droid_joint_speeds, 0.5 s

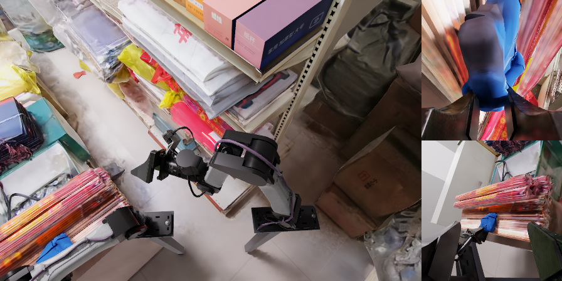R joints 65 118 39 74 -2 50, 172 225 22, 38 92 -9, 56 -31 -77, 87. L joints 126 169 91 -19 63 7, -77 592 -265, 75 48 -45, 37 26 90, 28. Camera -151 0 795, 47 -1 -88, -4 -100 -2

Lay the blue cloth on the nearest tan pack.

[0.00, 0.00, 0.00, 0.00, 0.00, 0.00, 0.00, 0.00, 0.00, 0.00, 0.02, 0.02, 0.01, 0.76]
